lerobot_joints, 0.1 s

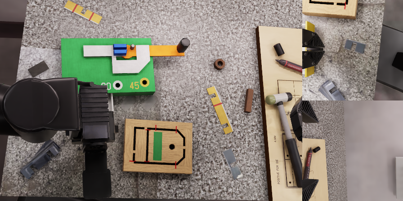R joints 16 -7 -27 -126 -7 33 36, 475 -346 187, 93 22 -30, 23 -97 -2, 103. L joints -44 44 -83 -124 -46 12 -87, 257 76 29, 1 0 -100, -38 92 0, 6. Camera 142 55 866, 28 -9 -96, 30 -94 18
{"right_j1.pos": 15.8, "right_j2.pos": -7.4, "right_j3.pos": -26.6, "right_j4.pos": -126.0, "right_j5.pos": -7.4, "right_j6.pos": 33.2, "right_j7.pos": 35.6, "right_grip.pos": 100, "left_j1.pos": -43.6, "left_j2.pos": 44.0, "left_j3.pos": -82.5, "left_j4.pos": -124.5, "left_j5.pos": -46.0, "left_j6.pos": 11.9, "left_j7.pos": -86.7, "left_grip.pos": 6}

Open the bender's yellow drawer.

{"right_j1.pos": 15.8, "right_j2.pos": -7.4, "right_j3.pos": -26.6, "right_j4.pos": -126.0, "right_j5.pos": -7.4, "right_j6.pos": 33.2, "right_j7.pos": 35.6, "right_grip.pos": 100, "left_j1.pos": -43.5, "left_j2.pos": 43.9, "left_j3.pos": -82.6, "left_j4.pos": -124.5, "left_j5.pos": -45.7, "left_j6.pos": 12.0, "left_j7.pos": -86.7, "left_grip.pos": 22}
